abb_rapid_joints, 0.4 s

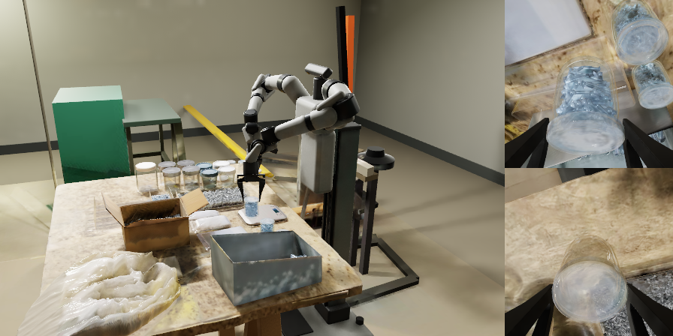R joints -52 81 -74 -144 -36 -15 -71, 233 -128 113, -7 2 -100, 30 95 0, 54. L joints -79 67 -85 -115 -21 27 -73, 406 293 166, 10 32 -94, -95 30 1, 55. Camera 917 1698 831, -32 -88 -34, -94 34 0
T_ROB_R: MoveAbsJ [-51.6,80.7,-73.6,-144.4,-36.2,-15.1,-70.8], vmax, fine, tool0;
T_ROB_R: g_MoveTo 54.5;
T_ROB_L: MoveAbsJ [-78.7,67.4,-85.1,-114.5,-21.2,27.0,-73.0], vmax, fine, tool0;
T_ROB_L: g_MoveTo 54.5;

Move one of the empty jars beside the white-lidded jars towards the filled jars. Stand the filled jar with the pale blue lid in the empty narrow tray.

T_ROB_R: MoveAbsJ [-58.3,73.1,-81.9,-142.8,-34.9,-6.3,-71.7], vmax, fine, tool0;
T_ROB_R: g_MoveTo 43.2;
T_ROB_L: MoveAbsJ [-77.0,66.3,-82.0,-108.9,-21.0,22.5,-72.5], vmax, fine, tool0;
T_ROB_L: g_MoveTo 44.2;
